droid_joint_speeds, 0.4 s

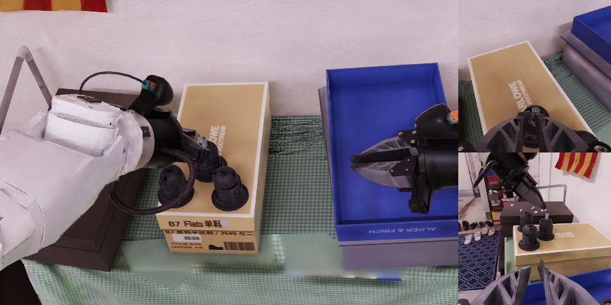R joints 7 -51 -15 -69 82 3 51, 552 -2 213, 17 93 -34, 98 -18 -1, 15. L joints -46 -54 68 -81 -127 23 -12, 619 231 191, 62 -31 -72, -42 -91 3, 11. Camera -2 3 957, 61 18 -78, 11 -98 -14

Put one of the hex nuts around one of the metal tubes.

[0.00, 0.00, 0.00, 0.00, 0.00, 0.00, 0.00, 0.83, 0.06, -0.04, -0.02, 0.07, -0.01, 0.00, -0.01, 1.00]
